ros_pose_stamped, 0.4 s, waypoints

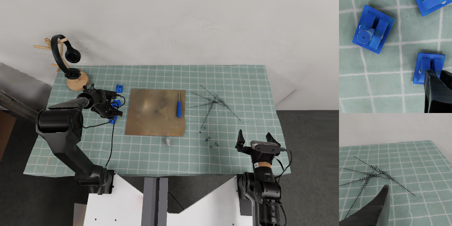R 175 -308 199, 93 -8 -35, -8 -100 0, 100. L 292 315 35, 0 0 -100, -15 -99 0, 8. Camera -39 16 910, 38 1 -92, 3 -100 0
right_pose: {position: {x: 0.1745, y: -0.3076, z: 0.1993}, orientation: {x: 0.820, y: -0.033, z: 0.571, w: 0.024}}
right_gripper: {position: 0.0998}
left_pose: {position: {x: 0.2917, y: 0.3149, z: 0.0355}, orientation: {x: -0.997, y: 0.075, z: 0.000, w: 0.001}}
left_gripper: {position: 0.0084}

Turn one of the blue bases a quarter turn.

left_pose: {position: {x: 0.2911, y: 0.3150, z: 0.0435}, orientation: {x: -0.934, y: 0.357, z: -0.001, w: 0.005}}
left_gripper: {position: 0.0037}
